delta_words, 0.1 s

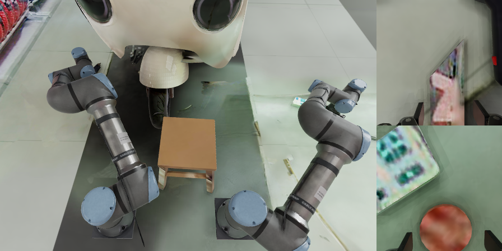R 869 1071 744, 0 100 0, 63 0 -78, 87. L -586 1077 964, 0 100 0, 63 0 77, 63. Camera 1100, 2 84 54, 100 -2 0

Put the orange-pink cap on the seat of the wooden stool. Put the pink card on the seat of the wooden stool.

R left 1 down 9 away 1 tipaway 0 open 1 L right 2 down 8 near 2 tipaway 0 open 1
